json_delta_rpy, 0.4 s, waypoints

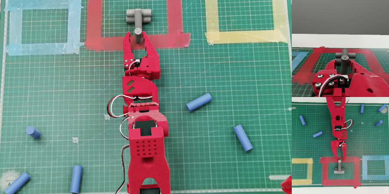R 336 32 46, 98 7 -18, 7 -100 -1, 22. Camera -10 1 871, 26 1 -96, 0 -100 -1

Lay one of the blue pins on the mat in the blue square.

{"arm": {"position": {"x": -6.5, "y": -3.2, "z": 7.5}, "rotation": {"roll": 0.0, "pitch": 0.2, "yaw": -0.1}}}
